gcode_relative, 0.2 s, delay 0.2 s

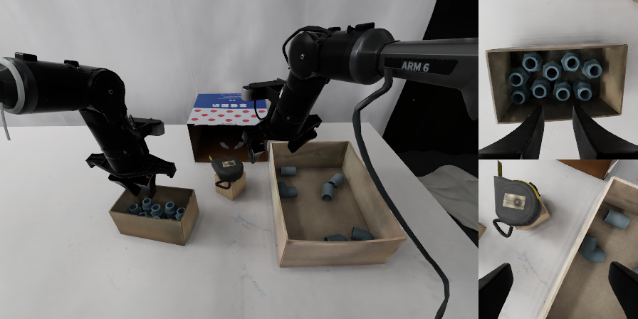R 381 -93 168, 25 18 -95, 44 -90 -6, 92. L 308 170 128, 9 -3 -100, -19 -98 2, 26. Camera -33 -29 482, 77 1 -63, 1 -100 -1

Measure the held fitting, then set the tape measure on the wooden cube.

M2
